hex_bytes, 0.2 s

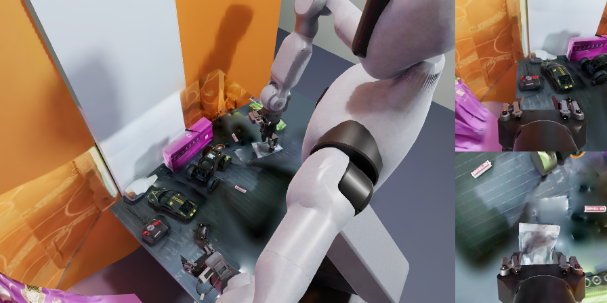R 175 1148 908, 1 100 1, -40 0 92, 61. L -119 1031 398, -55 58 61, 74 0 67, 59. Camera 1203, 0 79 61, 100 0 0

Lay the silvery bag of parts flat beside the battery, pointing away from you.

98770A7FB7ED80B976C48800800800800800800559
